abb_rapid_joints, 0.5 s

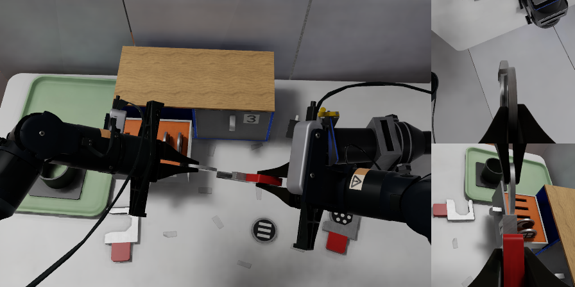R joints 27 62 -68 38 56 -74, 211 -71 386, 31 77 -56, 93 -12 35, 11. L joints -20 78 -71 -53 65 -80, 243 42 355, 10 -83 -55, 93 -12 34, 5. Camera -17 -7 956, 44 1 -90, 3 -100 0
T_ROB_R: MoveAbsJ [26.9,62.3,-67.6,37.7,56.2,-74.0], vmax, fine, tool0;
T_ROB_R: g_MoveTo 11.0;
T_ROB_L: MoveAbsJ [-20.4,78.1,-71.1,-53.4,65.0,-79.8], vmax, fine, tool0;
T_ROB_L: g_MoveTo 4.7;

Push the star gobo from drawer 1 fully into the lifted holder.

T_ROB_R: g_MoveTo 0.0;
T_ROB_L: MoveAbsJ [-21.2,77.6,-71.5,-54.7,65.8,-79.6], vmax, fine, tool0;
T_ROB_L: g_MoveTo 0.0;
